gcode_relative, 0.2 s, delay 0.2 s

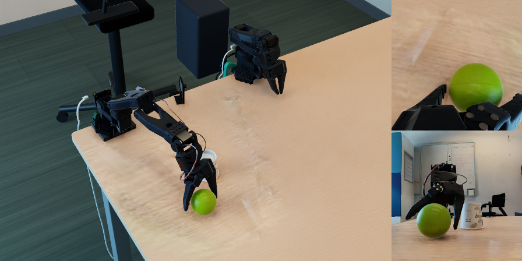R 359 59 24, 56 10 -82, 18 -98 0, 79. Camera 1017 -431 998, -61 42 -68, 56 83 0

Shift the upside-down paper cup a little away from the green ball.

G91 G1 X0.3 Y-0.4 Z0.1 A0.1 B-0.1 C-0.2 S79.8
